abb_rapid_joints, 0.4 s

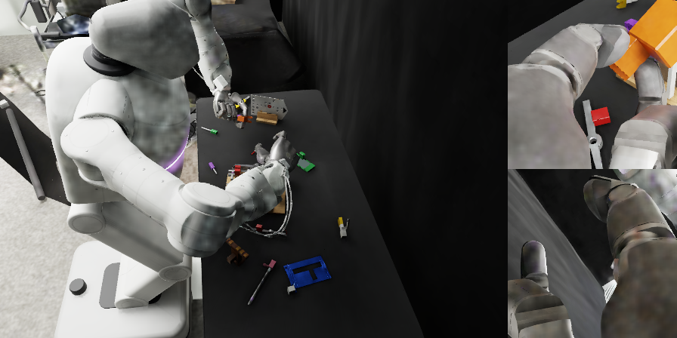R joints 107 -44 -41 101 -54 -27 22, 403 16 263, -19 84 -52, -93 -32 -18, 43, tips -50 -70 199, -47 -122 200, -24 -78 97, -5 -82 91, 16 -87 80. L joints 108 -49 -81 89 86 42 -33, 354 253 178, 49 -85 19, -44 -43 -79, 12, tips -41 85 192, -42 106 194, -25 77 99, -5 79 94, 14 83 85. Camera 259 -829 1058, 8 68 -73, 99 -12 0
T_ROB_R: MoveAbsJ [106.8,-44.4,-40.5,100.5,-54.4,-26.6,22.4], vmax, fine, tool0;
T_ROB_R: g_MoveTo 43.0;
T_ROB_R: Set_thumb [-50.0,-69.5,199.2];
T_ROB_R: Set_index [-47.0,-121.6,199.9];
T_ROB_R: Set_middle [-24.3,-77.8,96.6];
T_ROB_R: Set_ring [-4.5,-81.7,91.4];
T_ROB_R: Set_little [16.2,-87.4,80.4];
T_ROB_L: MoveAbsJ [107.7,-48.9,-81.3,88.6,86.2,42.4,-33.4], vmax, fine, tool0;
T_ROB_L: g_MoveTo 11.6;
T_ROB_L: Set_thumb [-40.9,84.7,192.3];
T_ROB_L: Set_index [-42.2,105.8,193.8];
T_ROB_L: Set_middle [-25.3,76.8,99.3];
T_ROB_L: Set_ring [-5.3,79.2,94.0];
T_ROB_L: Set_little [13.7,82.8,84.6];

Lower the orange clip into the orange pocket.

T_ROB_R: MoveAbsJ [105.5,-45.2,-38.7,100.5,-55.7,-25.7,21.7], vmax, fine, tool0;
T_ROB_R: g_MoveTo 45.3;
T_ROB_R: Set_thumb [-49.7,-70.0,199.1];
T_ROB_R: Set_index [-46.7,-120.8,199.8];
T_ROB_L: MoveAbsJ [103.9,-49.7,-75.7,90.3,87.5,42.8,-31.9], vmax, fine, tool0;
T_ROB_L: g_MoveTo 0.0;
T_ROB_L: Set_thumb [-41.1,84.4,192.5];
T_ROB_L: Set_index [-42.1,105.5,193.6];
